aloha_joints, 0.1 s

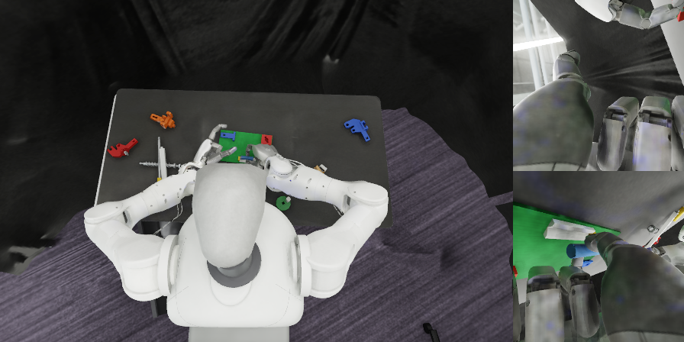R joints 57 -42 0 99 -91 -14 -34, 419 -29 36, 7 50 -86, -99 13 0, 12, tips -34 -89 192, -34 -107 192, -17 -77 100, 3 -78 93, 23 -84 83. L joints 44 -46 9 94 -40 -35 22, 456 33 135, 31 -95 -2, 92 31 -26, 96, tips -58 44 200, -61 158 197, -20 75 101, 1 77 96, 18 80 85. Camera -9 -42 1240, 30 -2 -95, -2 -100 1
[0.774, -0.811, 0.155, 1.633, -0.692, -0.605, 0.379, 1.00, -0.058, 0.044, 0.200, -0.061, 0.158, 0.197, -0.020, 0.075, 0.101, 0.001, 0.077, 0.096, 0.018, 0.080, 0.085, 0.999, -0.740, -0.001, 1.735, -1.594, -0.247, -0.586, 0.13, -0.034, -0.089, 0.192, -0.034, -0.107, 0.192, -0.017, -0.077, 0.100, 0.003, -0.078, 0.093, 0.023, -0.084, 0.083]

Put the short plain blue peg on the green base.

[0.774, -0.811, 0.155, 1.633, -0.693, -0.605, 0.379, 1.00, -0.058, 0.044, 0.200, -0.061, 0.158, 0.197, -0.020, 0.075, 0.101, 0.001, 0.077, 0.096, 0.018, 0.080, 0.085, 0.993, -0.733, -0.004, 1.724, -1.600, -0.254, -0.585, 0.00, -0.034, -0.089, 0.192, -0.034, -0.107, 0.192, -0.017, -0.077, 0.100, 0.003, -0.078, 0.093, 0.023, -0.084, 0.083]
